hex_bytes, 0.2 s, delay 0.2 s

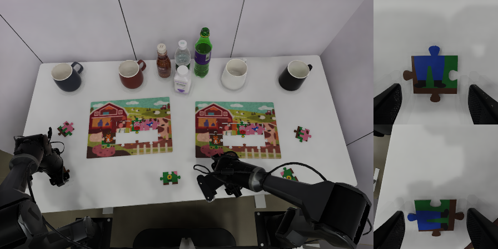R 139 820 149, 15 99 7, -46 1 89, 60. L -423 819 169, -13 99 -9, -51 2 86, 66. Camera 848, 1 92 39, 100 -1 0

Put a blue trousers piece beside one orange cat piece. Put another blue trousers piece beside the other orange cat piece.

80580182080C7FB7FD6447ED80B81D7EE7DC7D1556
